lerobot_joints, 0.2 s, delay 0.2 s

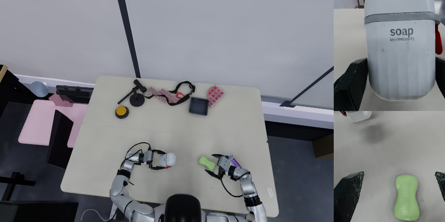R joints -6 -69 -6 -20 46 31 54, 255 -154 123, 36 78 -52, 90 -43 -3, 81. L joints -35 51 -41 28 -53 -22 -77, 260 79 79, -3 -99 -14, -100 2 2, 67. Camera 71 57 1116, 42 2 -91, 6 -100 0
{"right_j1.pos": -5.6, "right_j2.pos": -68.9, "right_j3.pos": -6.2, "right_j4.pos": -19.6, "right_j5.pos": 46.5, "right_j6.pos": 31.3, "right_j7.pos": 54.3, "right_grip.pos": 99, "left_j1.pos": -35.2, "left_j2.pos": 50.7, "left_j3.pos": -41.3, "left_j4.pos": 28.5, "left_j5.pos": -53.4, "left_j6.pos": -22.1, "left_j7.pos": -77.2, "left_grip.pos": 82}

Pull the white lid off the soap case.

{"right_j1.pos": -27.2, "right_j2.pos": -62.6, "right_j3.pos": 10.1, "right_j4.pos": -23.1, "right_j5.pos": 48.1, "right_j6.pos": 41.1, "right_j7.pos": 51.4, "right_grip.pos": 100, "left_j1.pos": -35.2, "left_j2.pos": 50.7, "left_j3.pos": -41.3, "left_j4.pos": 28.5, "left_j5.pos": -53.4, "left_j6.pos": -22.1, "left_j7.pos": -77.2, "left_grip.pos": 32}
